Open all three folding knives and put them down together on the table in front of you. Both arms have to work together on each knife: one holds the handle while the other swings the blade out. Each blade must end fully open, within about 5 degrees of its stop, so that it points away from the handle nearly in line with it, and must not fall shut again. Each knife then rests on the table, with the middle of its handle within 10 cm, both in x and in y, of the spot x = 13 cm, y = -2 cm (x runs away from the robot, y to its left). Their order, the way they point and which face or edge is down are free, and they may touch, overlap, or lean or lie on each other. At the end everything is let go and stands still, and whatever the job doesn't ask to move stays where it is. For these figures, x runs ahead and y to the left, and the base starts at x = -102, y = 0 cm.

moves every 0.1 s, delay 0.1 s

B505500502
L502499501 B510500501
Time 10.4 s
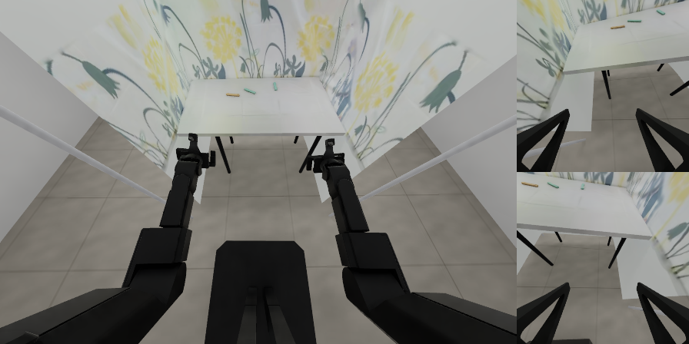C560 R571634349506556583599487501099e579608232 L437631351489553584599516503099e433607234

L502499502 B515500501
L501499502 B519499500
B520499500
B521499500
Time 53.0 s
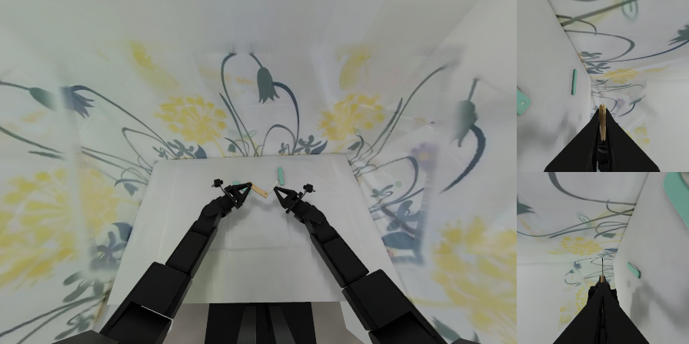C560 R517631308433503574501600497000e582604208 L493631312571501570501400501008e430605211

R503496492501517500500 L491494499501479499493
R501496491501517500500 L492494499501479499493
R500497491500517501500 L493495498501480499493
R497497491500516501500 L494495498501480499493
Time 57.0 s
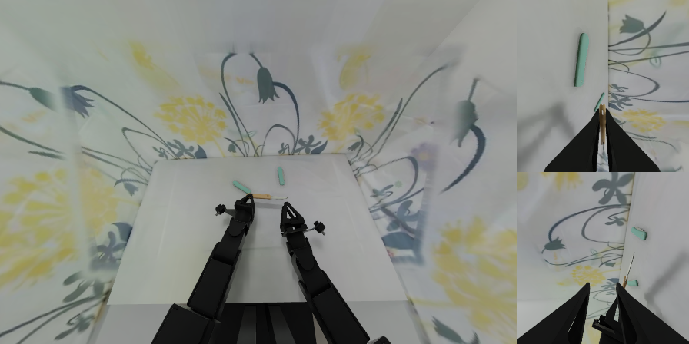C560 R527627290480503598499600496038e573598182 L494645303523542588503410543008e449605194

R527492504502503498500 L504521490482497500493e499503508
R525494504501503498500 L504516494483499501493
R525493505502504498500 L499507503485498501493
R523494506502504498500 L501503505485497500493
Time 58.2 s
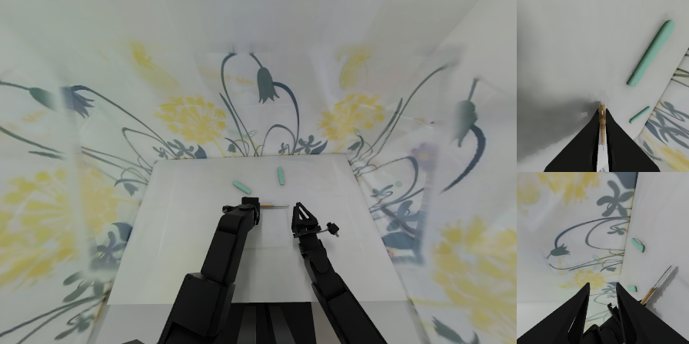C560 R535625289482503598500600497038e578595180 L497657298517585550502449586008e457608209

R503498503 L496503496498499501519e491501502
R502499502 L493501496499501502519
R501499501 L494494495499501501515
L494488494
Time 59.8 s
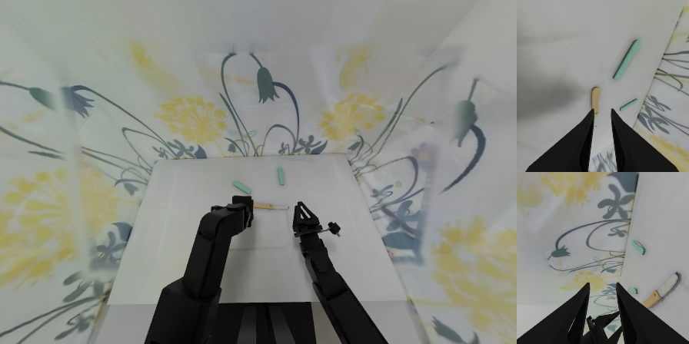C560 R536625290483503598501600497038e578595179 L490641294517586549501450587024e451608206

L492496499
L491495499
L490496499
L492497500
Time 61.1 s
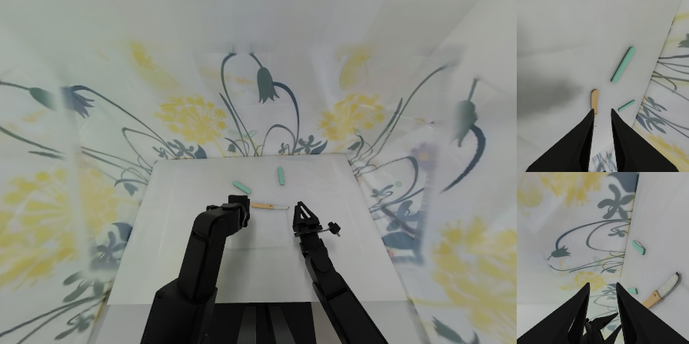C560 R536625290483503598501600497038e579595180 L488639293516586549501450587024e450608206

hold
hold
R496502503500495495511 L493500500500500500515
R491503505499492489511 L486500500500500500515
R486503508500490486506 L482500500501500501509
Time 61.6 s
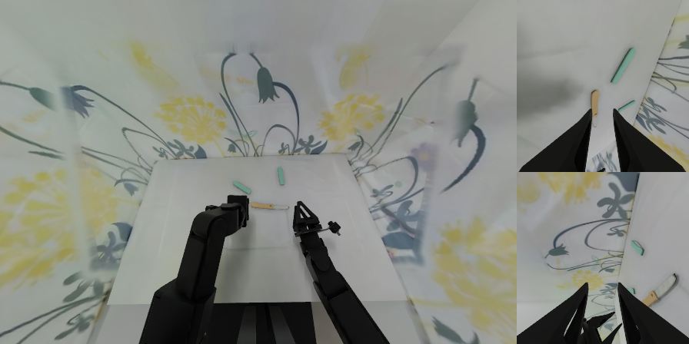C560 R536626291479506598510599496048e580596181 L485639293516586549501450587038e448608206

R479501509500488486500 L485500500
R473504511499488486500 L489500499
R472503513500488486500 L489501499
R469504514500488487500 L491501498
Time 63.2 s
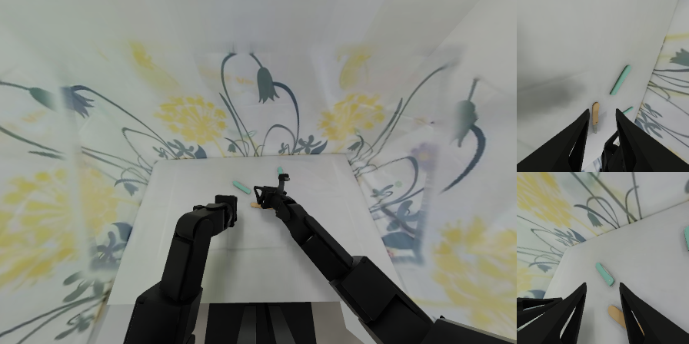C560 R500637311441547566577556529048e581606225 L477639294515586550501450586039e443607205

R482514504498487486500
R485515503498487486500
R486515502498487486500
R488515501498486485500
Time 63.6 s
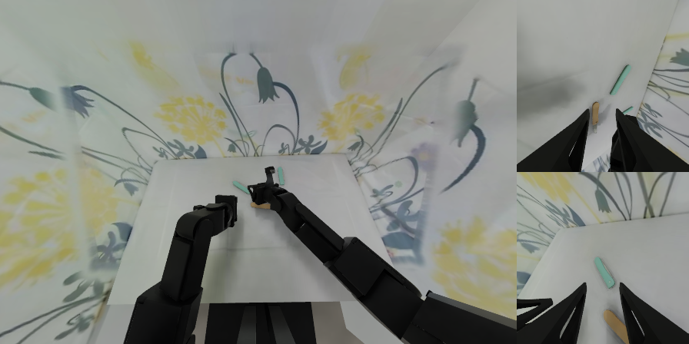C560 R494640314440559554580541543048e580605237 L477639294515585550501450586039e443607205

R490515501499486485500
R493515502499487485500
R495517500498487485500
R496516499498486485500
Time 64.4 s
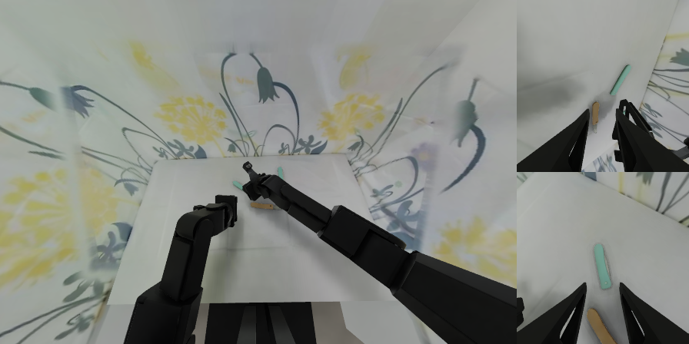C560 R489647315452582531567511573048e579598260 L477639294515585550501450586039e443607205

R499514499499487485500
R499513498498489488500
R496511497498490490500
R495508497499494494500
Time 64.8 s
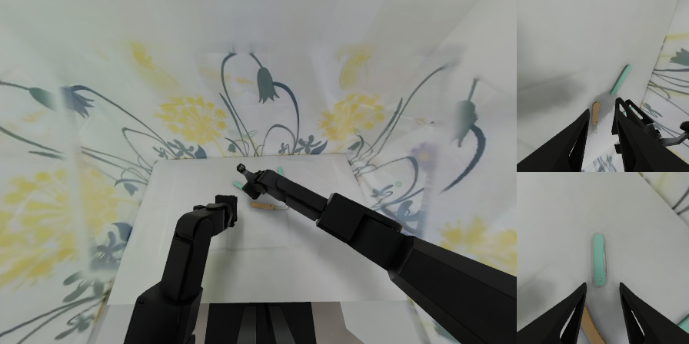C560 R490650315462590524556501583048e578595268 L477639294515585550501450586039e443607205

R495506498499498498500
R497506496
R497506496
R497505496
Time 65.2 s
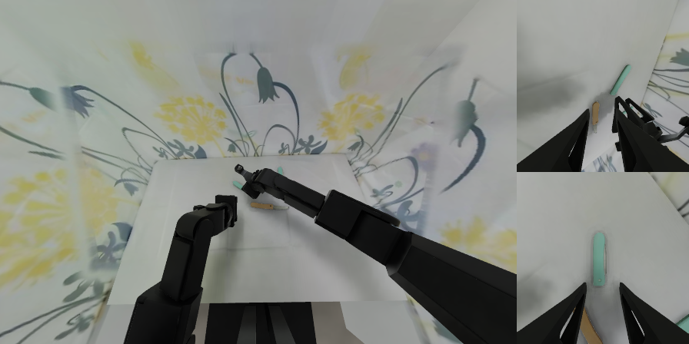C560 R490650316463590523554500584048e576594270 L477639294515585550501450586039e443607205

R497505496
R496504496
R497503497
R499502498
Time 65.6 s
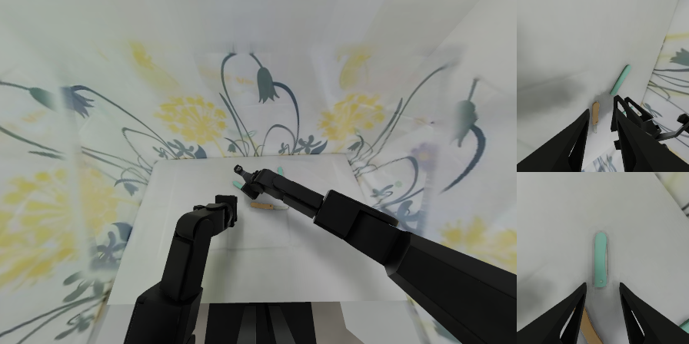C560 R489651315464590523554501584048e576594270 L477639294515585550501450586039e443607205

R501501499
R500501499
hold
R500506499500500500493
R499511498500500500493
R499513497
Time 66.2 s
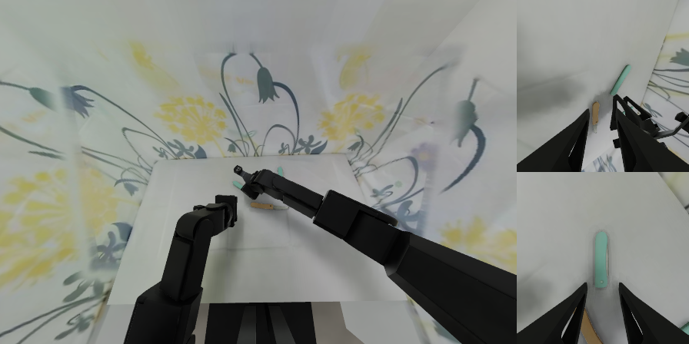C560 R489653316464591523554501584042e575594270 L477639294515585550501450586039e443607205

R498510497
R499509496
R500509496
R500510496
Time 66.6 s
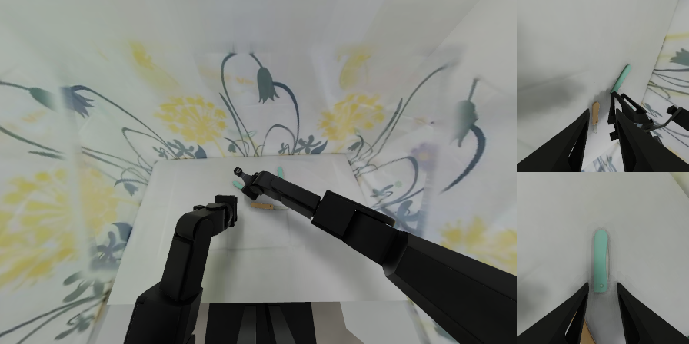C560 R489656316464591523554500584042e574594270 L477639294515585550501450586039e443607205

R499508496
R499507497500499500500
R499506497
R500505497
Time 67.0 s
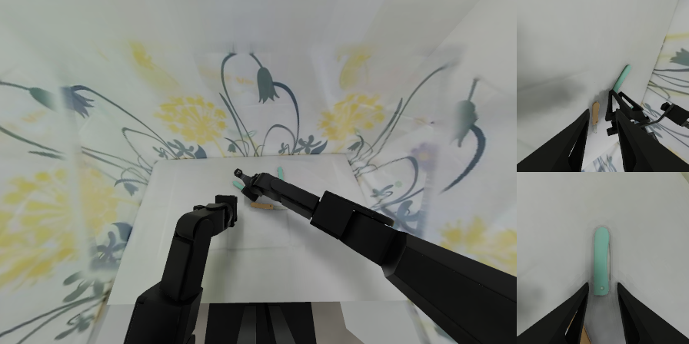C560 R489658315464590523554500584042e574594270 L477639294515585550501450586039e443607205

R500503497
R499502497
R499502497
R499502497
R499502497
R499501497
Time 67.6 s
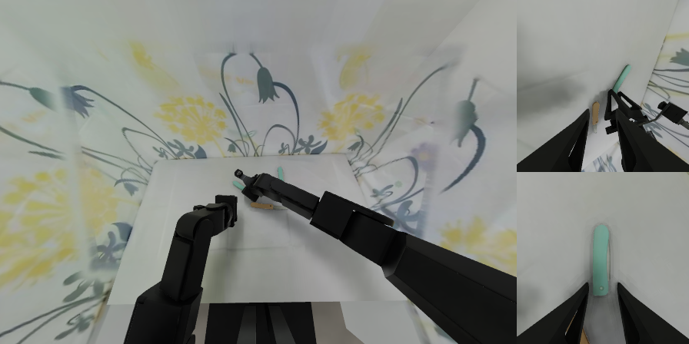C560 R489658315464591522554500584042e574595270 L477639294515585550501450586039e443607205

hold
hold
R499501499500500500488
R499501499500500500488
R499501499500500500464
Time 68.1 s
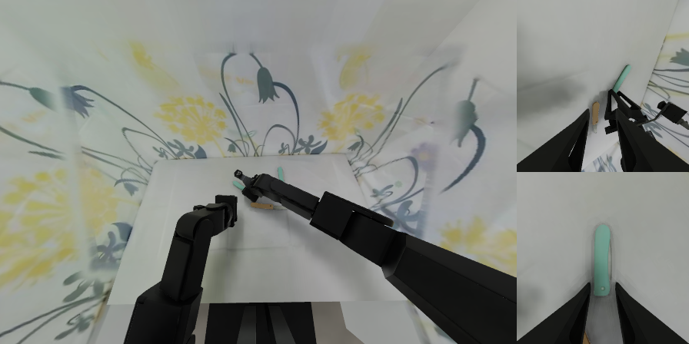C560 R489658315464590523554500584029e573595269 L477639294515585550501450586039e443607205

R501501499500500499470
R501501500499500499482
R500500500500500500482
R501500501500500500482
L500500500500502499500
L500500500501504499500
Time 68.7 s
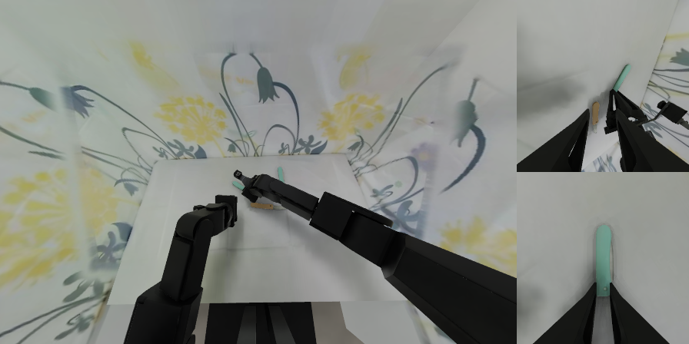C560 R488658315464590523553500585018e573595269 L477639293517585549501450586039e440606205

R502490501497505503490 L498500500502511499500
R502479501494509507490 L497501499503517498500
R504467498494510510490 L494500503503517499500
R507458497496510510490 L497499506503516499500
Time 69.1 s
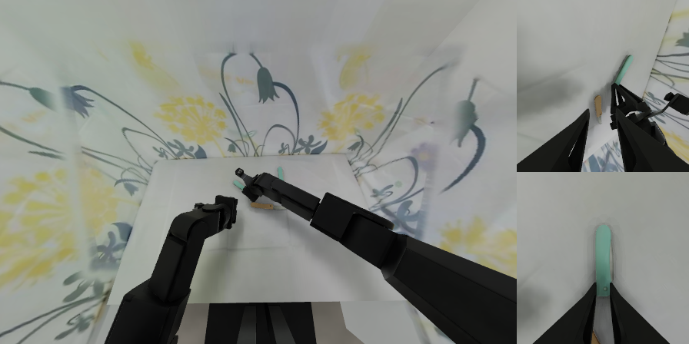C560 R489655313461590518561511579019e575596267 L478638293530583548514447583039e431605208

R508460500498508509490 L500499506502513499500e477495516
R510462496497508510490 L501496511501514500500e481496525
R516463492495511511490 L508489520502515498500
R514473495498508508490 L503490521504511500500
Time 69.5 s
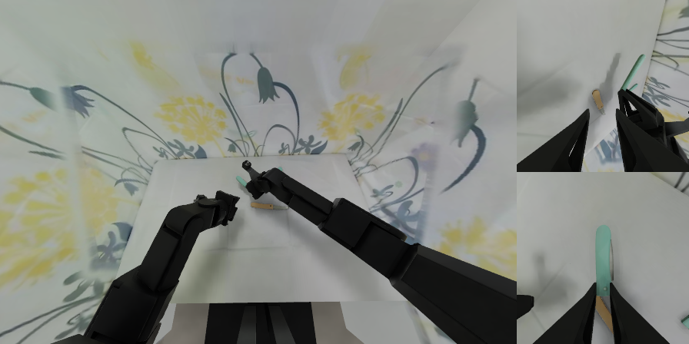C560 R493642310453587517570524568019e581597260 L482635297544579543528442577039e421602216

R515479495498507508490 L501491522503511501500
R516478494496510510490 L511492519500515498500
R516482495498508507490 L505492521502511500500
R516486494497508508490 L501491525504511500500
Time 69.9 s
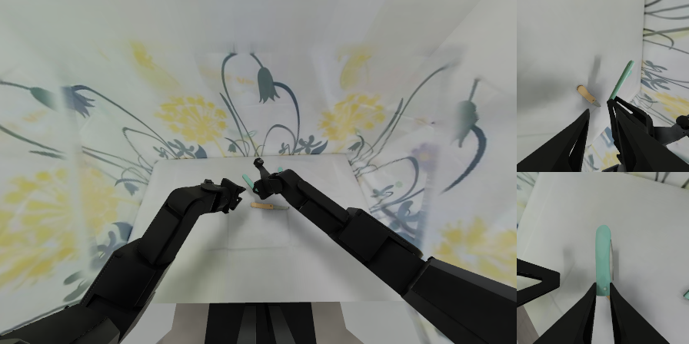C560 R499638307447583518574535557019e587599251 L485628307552575540538437568039e415599232

R516484494495511511490 L509495516501517498500
R520486493495513510490 L507499520502518500500e484482542
R519489493494512510490 L505495525504517500500e488481541
R514488496495512511490 L508502515502517499500
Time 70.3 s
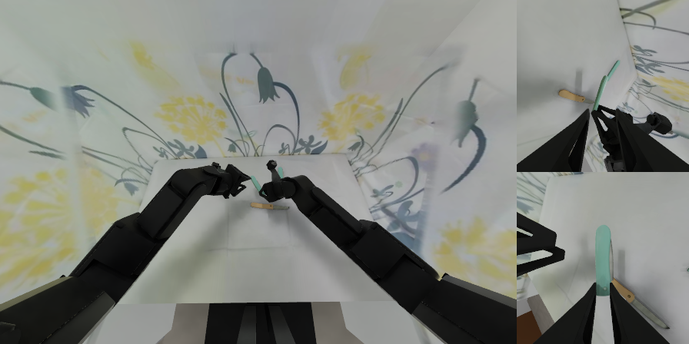C560 R505636303439577517576551540019e591600241 L493624313566570528549432554039e410594247

R514489499496513510490e502505470 L505506512502517500500
R510490499498508507490e500503479 L495509510500509502500
R507491499498506506490 L496510508500509502500
R503488501499506507490 L501508505501513499500
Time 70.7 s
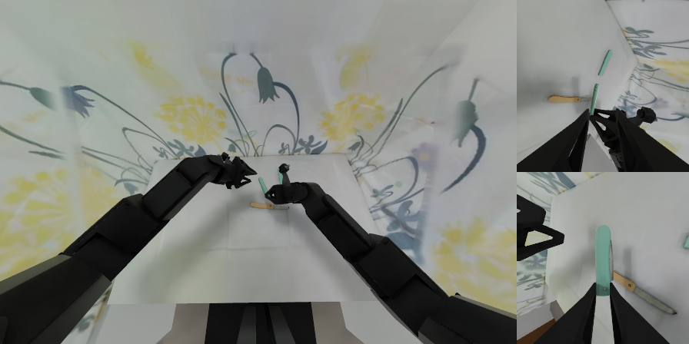C560 R509636301435573520575561526019e592601232 L498624315574565515555427541039e408589257

R504488502500505505490 L497509507502509501500
R501491500500502503490 L493509508502508502500
R498490503 L496510502501511501500
R498490504502500502490 L496511505501510501500
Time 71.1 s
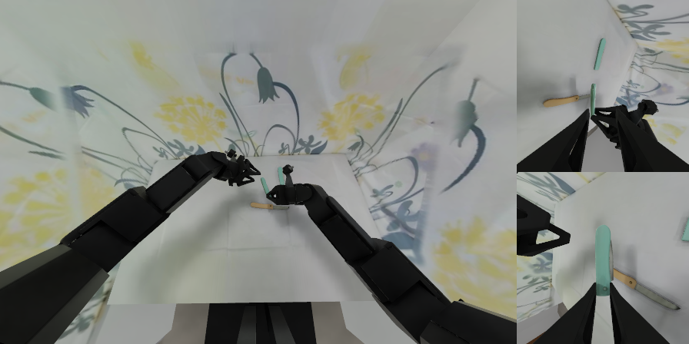C560 R511635301433572521575563521019e592601230 L500625316578562505559424528039e408586262

R498490504502500502490 L496510506501509501500
R498490504502500502490 L496512504501509501500
R498492503 L496510503501506501500
R499495502 L494508504
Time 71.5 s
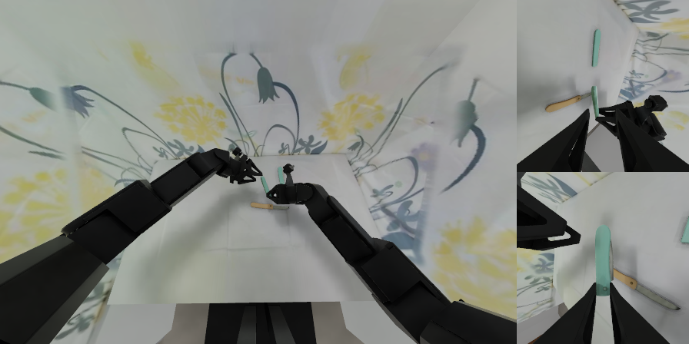C560 R510634301433570522574564522019e592601230 L501627317579561497560422518039e408584266

R500497502 L494505502
L495503502
L495503502
L496503502
L497502502
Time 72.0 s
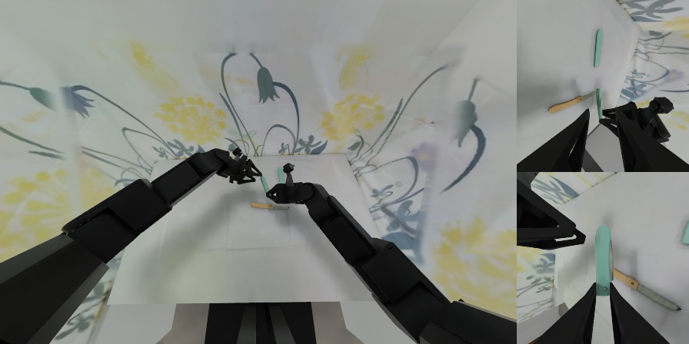C560 R510633301432570522574564522019e592602230 L501627317579561496561423518039e408583267

L497501501
L498501501
L498501501
L498501501
hold
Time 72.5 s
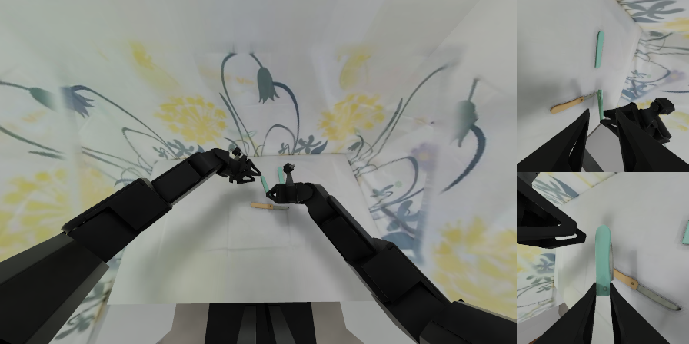C560 R510633301432570522574564522019e592602230 L500628317579562496561423518039e408583267

hold
L503506501500499501500
L507511501500498501500
L508508500
L513506497
L515506496
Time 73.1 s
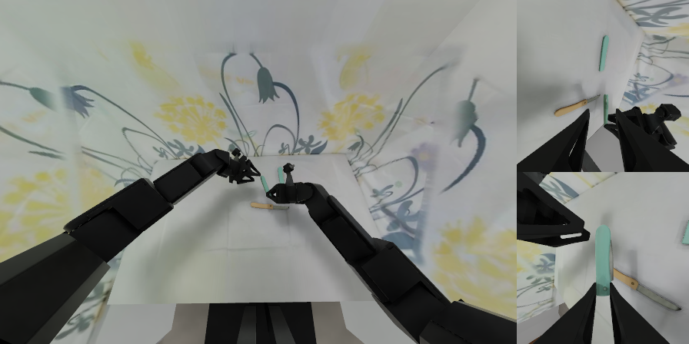C560 R510633301432570522574564522019e592602230 L500631319577563498562424519039e409584268

L515507496500500499500
L514506496
L513505496
L513507496499499499500
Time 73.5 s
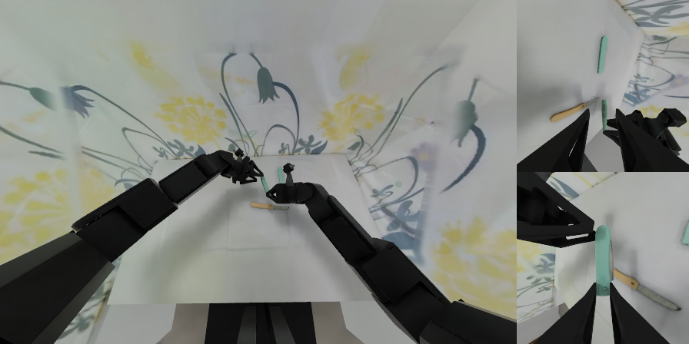C560 R510633301432570522574564522019e592602230 L503632319577563499562424518039e412585268

L512507495
L511505493
L508504493
L507503494
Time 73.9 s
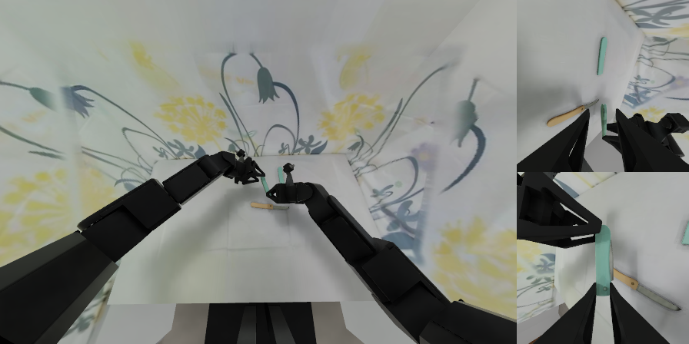C560 R510633301432570523574564522019e592602230 L504633320577563500562424519039e413585268

L507503494
L507503494
L506502495
L503501497
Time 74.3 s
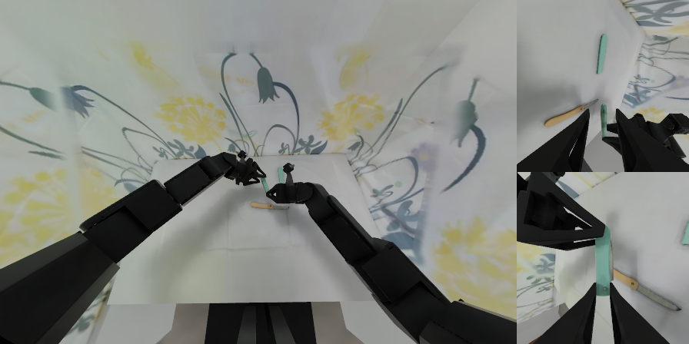C560 R510633301432570523574564522019e592602230 L506634318578563499562424520039e414586268

hold
hold
hold
L501499500500500500479
L501499500500499501479
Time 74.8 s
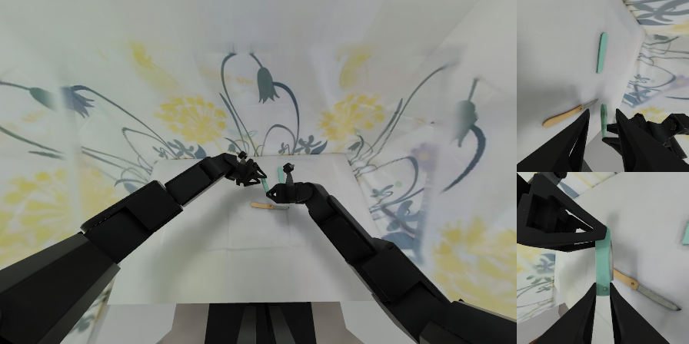C560 R510633301432570523574564522019e592602230 L506634318578563499562424520029e414586268

L502498500500500501471
L502497499500501499484
L500498500500500500493
L499499501500500501493
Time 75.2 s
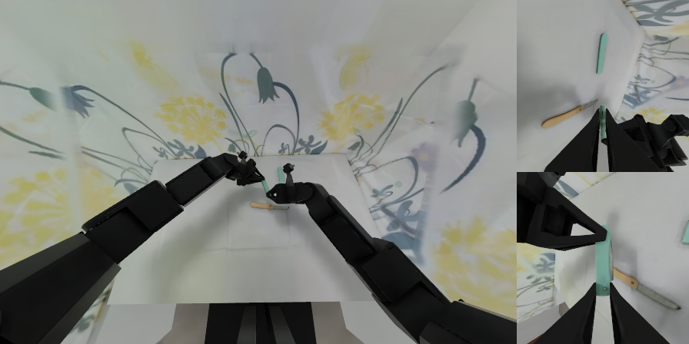C560 R510633301432570522574564522019e592602230 L506634318578563500562424520008e414586268

L500499501500500500493
R500500500501500500528
R500500500501500500528
R499500499500500500524
R500501498499500500505
hold
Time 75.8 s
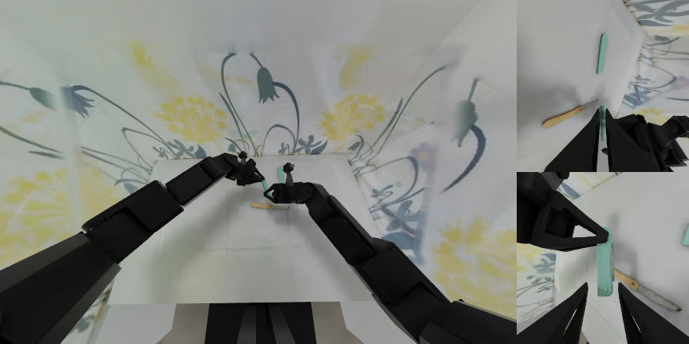C560 R510633301432570523573564522044e592601230 L506634318577563500562424520008e414586268

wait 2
R501499499498499504507
R503496501497498509507
R509499505495497512500
R513502505493496514500
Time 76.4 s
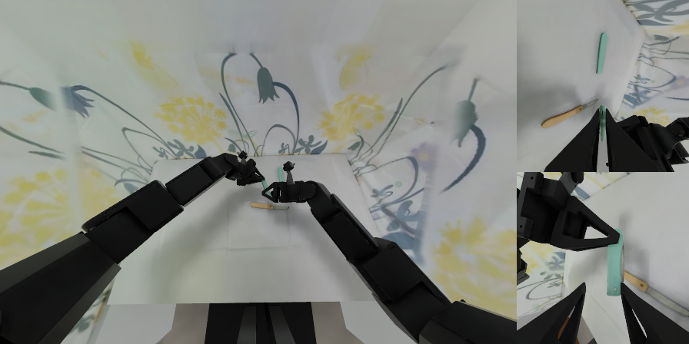C560 R509629301419557516559577523051e593601230 L506634318578563499562424520008e414587267

R513502508493497513500 L499499497502501495493
R512501510493497512500 L498497495503502489493
R510502509492497512500 L494501491501502485493
R509505509491497512500 L489506490501502484493
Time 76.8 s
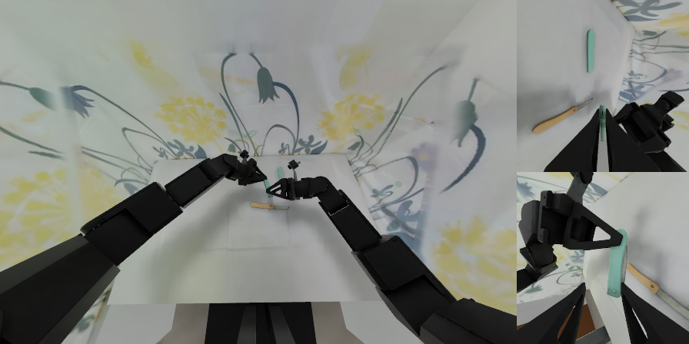C560 R511625301409541505541589520051e595600232 L508631317586551499550415513008e413588265

R509509510491498511500 L489506491501502484493
R507510510491498511500 L488505494501502484493
R502509506491498513500 L487506497502501485493
R499510506491498513500 L489507497502500485493
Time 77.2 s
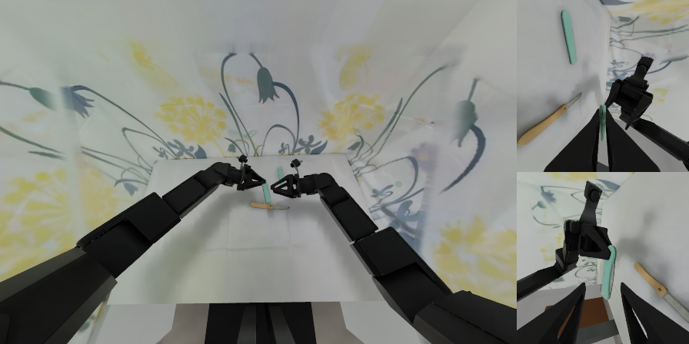C560 R513625304403522497522597513051e593600235 L506629312596527494527404504008e413591259

R500511504493500506500 L494508497499499491493
R499511503493500505500e500498511 L497507497499500492493
R498507499494498510500e500498513 L496499497502502487493
R498513498494497505500 L496504500500500491493e515512491
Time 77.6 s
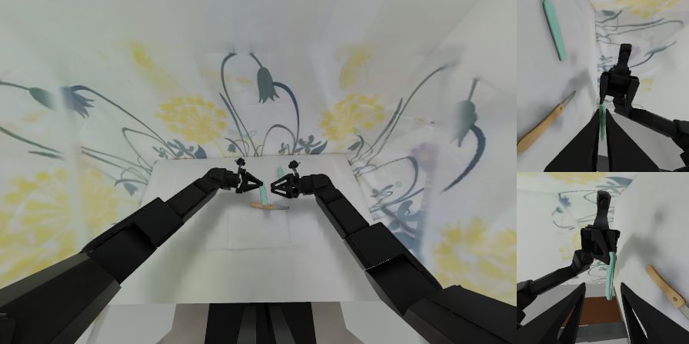C560 R511625304401507493507600507051e591601238 L505628310599509490509400500008e415593256

R500514499494500503500 L497508498499499494493e514511489
R496511496495499504500 L497504498500499492493
R494509496496499504500e500498509 L497504500499499495493
R496507499497500502500e503497509 L497504503498498498493
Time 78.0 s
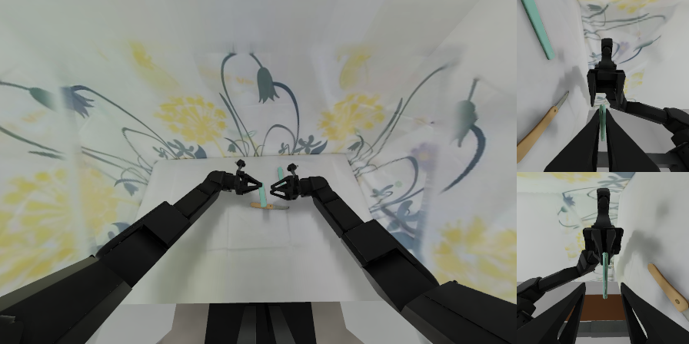C560 R510627303400499492499600501051e590601240 L504629309599501489501400500008e419596255

R501508499498498498500 L497502502
R506506502 L499502501
R505506502 L499502501
R505505502
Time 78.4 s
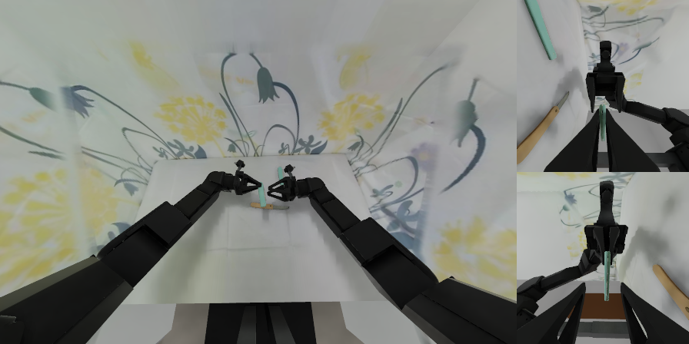C560 R510628303400500490500600500051e590600242 L504629309599500489500400500008e420596254

R504504501
R502502500
hold
hold
